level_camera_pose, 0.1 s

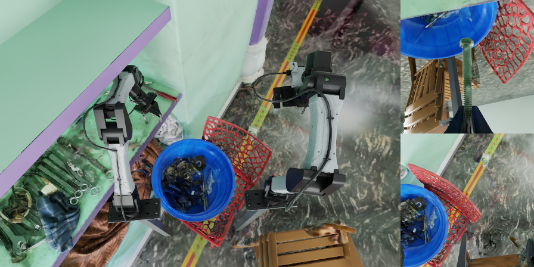R 302 641 489, -4 88 48, 100 2 6, 98. L -201 844 571, 51 84 -18, 54 -16 82, 7. Camera 946, -1 87 49, 100 1 0
R576660372496588548600502506098 L450711393551584482554484582007

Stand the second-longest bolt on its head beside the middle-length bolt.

L442710392560579484536491593000
